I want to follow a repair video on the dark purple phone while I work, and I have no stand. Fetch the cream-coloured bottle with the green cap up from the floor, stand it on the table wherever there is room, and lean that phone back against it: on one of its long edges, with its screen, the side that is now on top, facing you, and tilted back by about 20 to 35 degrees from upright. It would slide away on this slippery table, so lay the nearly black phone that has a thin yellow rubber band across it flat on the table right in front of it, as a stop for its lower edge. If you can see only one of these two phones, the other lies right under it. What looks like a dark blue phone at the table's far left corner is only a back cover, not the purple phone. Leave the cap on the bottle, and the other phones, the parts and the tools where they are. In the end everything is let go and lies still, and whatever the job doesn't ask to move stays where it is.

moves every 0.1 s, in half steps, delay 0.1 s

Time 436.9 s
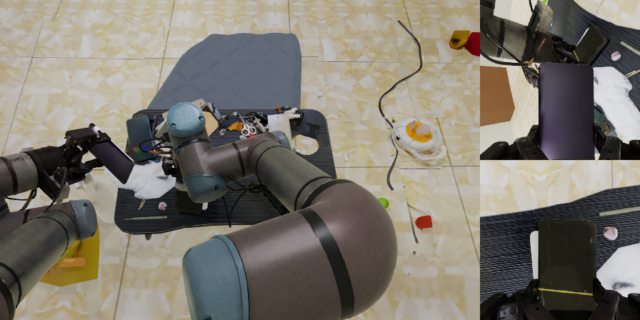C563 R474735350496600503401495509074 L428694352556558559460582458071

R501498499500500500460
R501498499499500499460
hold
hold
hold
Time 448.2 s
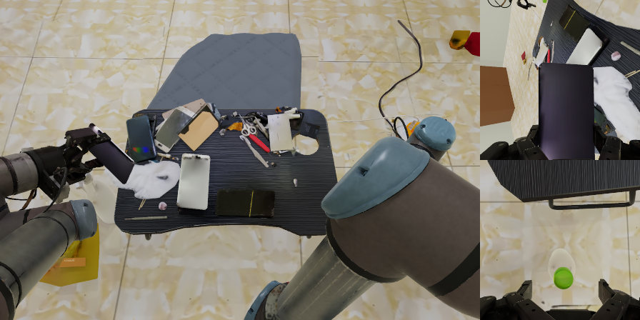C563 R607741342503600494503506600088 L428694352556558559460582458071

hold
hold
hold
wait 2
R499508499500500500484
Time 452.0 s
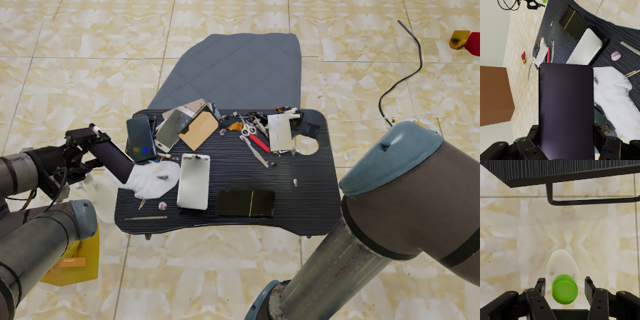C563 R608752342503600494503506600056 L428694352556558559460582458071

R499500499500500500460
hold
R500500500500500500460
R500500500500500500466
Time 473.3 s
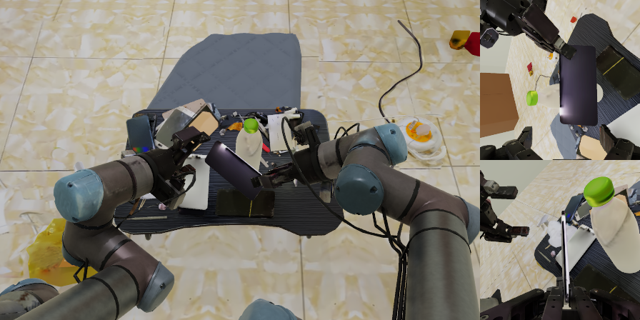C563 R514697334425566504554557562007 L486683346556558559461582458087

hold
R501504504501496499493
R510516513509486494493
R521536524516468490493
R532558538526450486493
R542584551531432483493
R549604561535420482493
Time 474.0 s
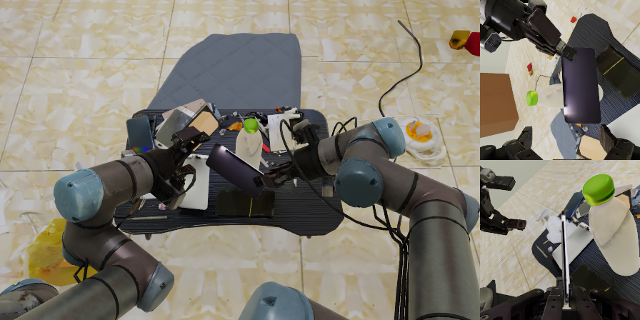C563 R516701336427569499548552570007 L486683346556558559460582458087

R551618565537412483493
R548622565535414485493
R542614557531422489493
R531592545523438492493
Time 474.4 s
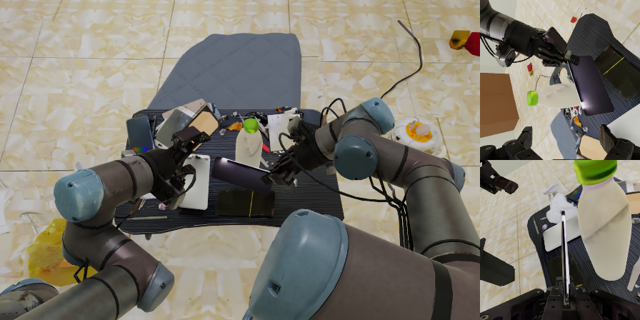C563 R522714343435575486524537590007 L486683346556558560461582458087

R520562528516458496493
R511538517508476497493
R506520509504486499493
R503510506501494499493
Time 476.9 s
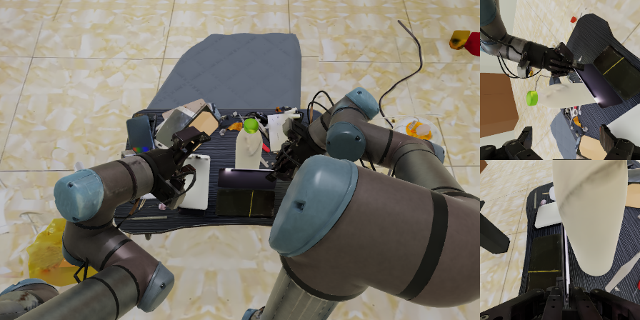C563 R525727350441578478504529595007 L486683346556558559461582458087

R500508500
R500508500
R500508500496500501493
R500508500490500501493
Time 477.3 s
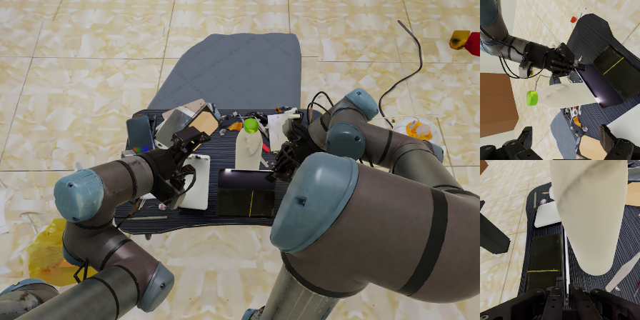C563 R525728350441578478504530595007 L486683346556558559461582458087

R500506500490500501493
R500506497487500501493
R499506496486500500493
R499504496489500500493
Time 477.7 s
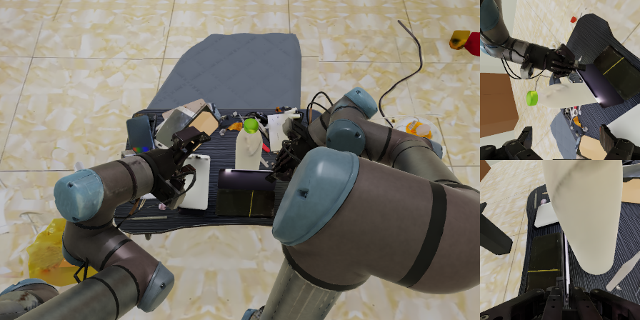C563 R525728350441577475504534594007 L486683346556558559461582458087

R500502497492500500493
hold
hold
hold
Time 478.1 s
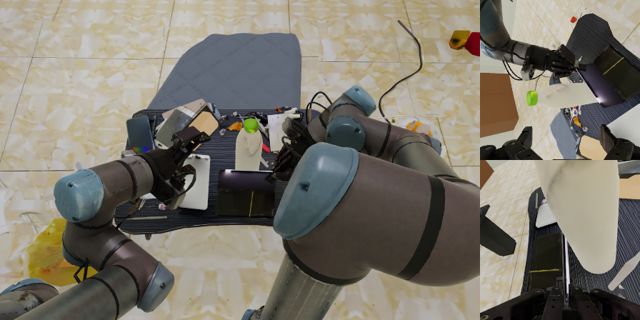C563 R525729350441576472504537593007 L486683346556558559461582458087

hold
hold
hold
R500500500500500500519
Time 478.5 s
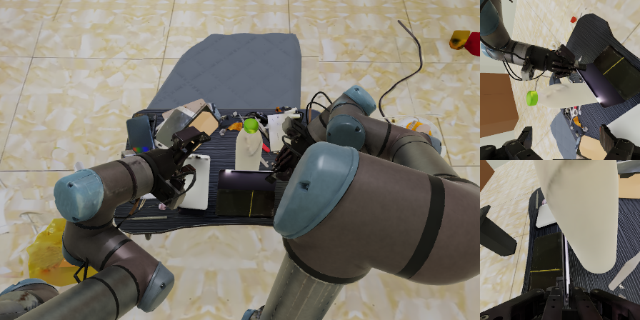C563 R525729350441575471504538592007 L486683346556558559461582458087

R500500500500500500519
R500500500500500500519
R500500500500500500519
R500500500500500500512
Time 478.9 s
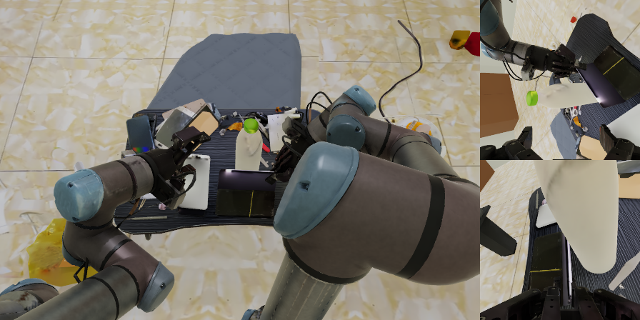C563 R525729350441575471504538592020 L486683346556558559461582458087

hold
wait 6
R506494503
R511486506
R525470511
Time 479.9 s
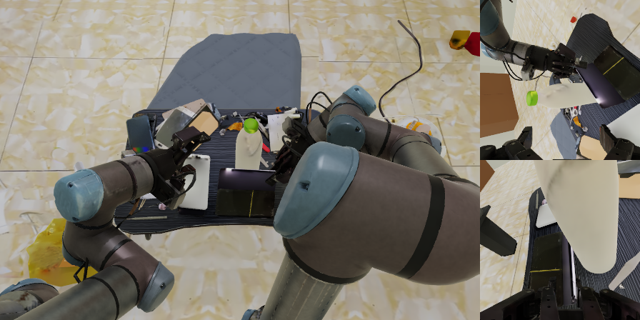C563 R525729350441575471504538592026 L486683346556558559461582458087

R537454517
R554432520500500500517
R569416521500500500517
R585398520500500500540
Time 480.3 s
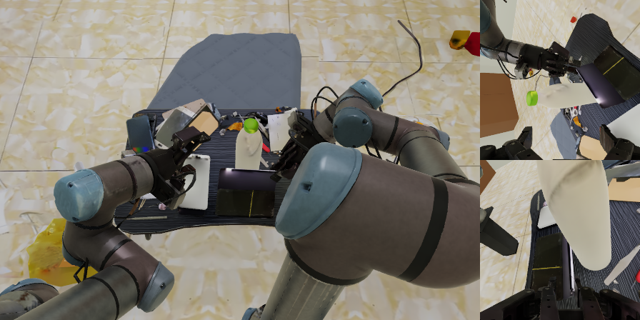C563 R529724352441575471504538592026 L486683346556558559461582458087

R596386517500500500540
R589394513500500500540
R578406510501500499537
R554434506503500500526
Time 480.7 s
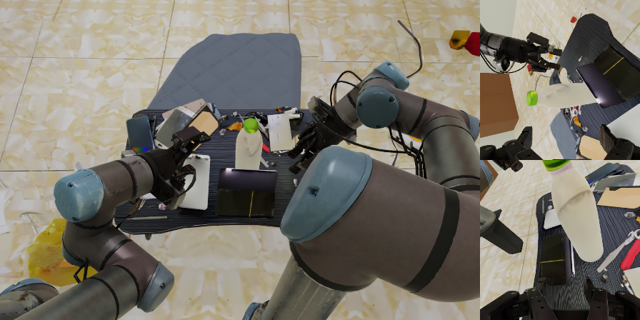C563 R538713354441575471503539592054 L486683346556558559461582458087

R534458503503500500514
R520476500501500501506
R511486500
R506492500
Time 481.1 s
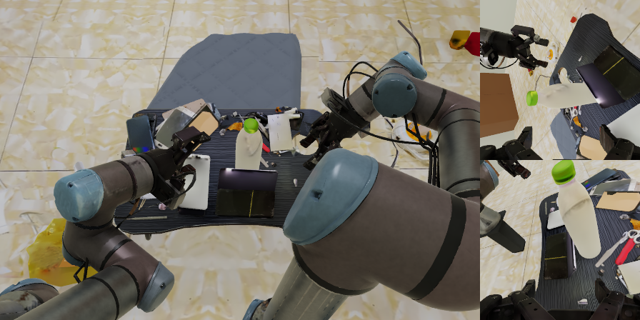C563 R544706354441575471503538592081 L486683346556558559461582458087

R504496501
hold
hold
hold
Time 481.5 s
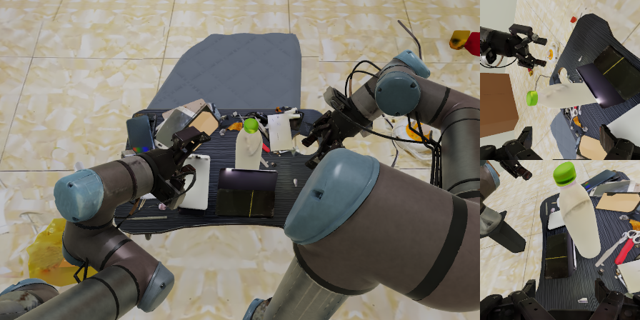C563 R545705355440575471503538592080 L486683346556558559461582458087

hold
hold
hold
hold
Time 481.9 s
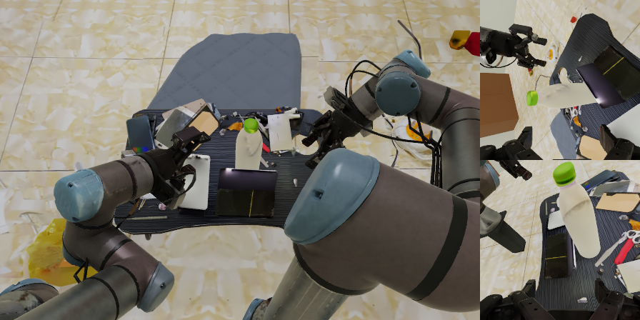C563 R545705355440575471503538593080 L486683346556558559461582458087

hold
hold
hold
hold
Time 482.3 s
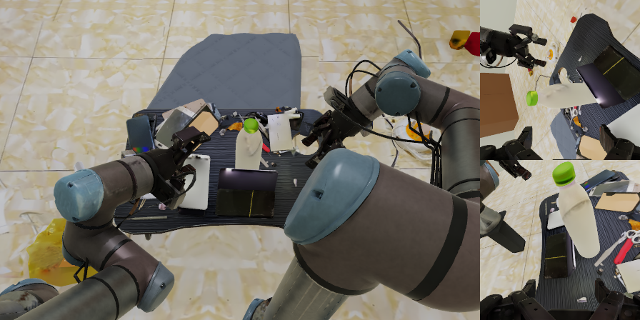C563 R545705355440575472503538593080 L486683346556558559461582458087

hold
hold
hold
hold
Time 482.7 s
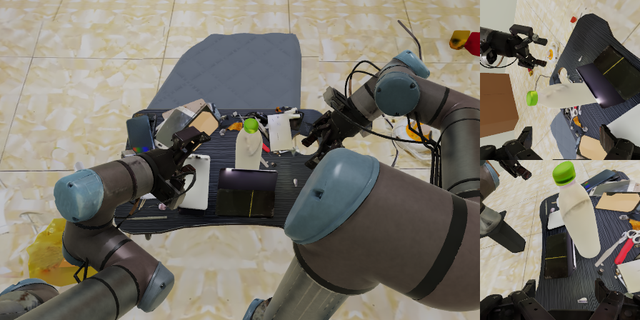C563 R545705355440575471503538592080 L486683346556558559461582458087

done
